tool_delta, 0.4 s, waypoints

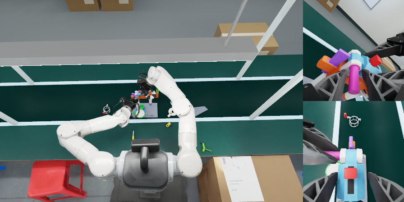R -89 1104 713, -48 88 -2, -2 1 100, 49. L -129 1107 675, 32 35 88, 71 -71 3, 24. Camera 1395, -1 86 50, 100 1 0

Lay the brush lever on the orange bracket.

R488487434497501507498 L485492444481495500501
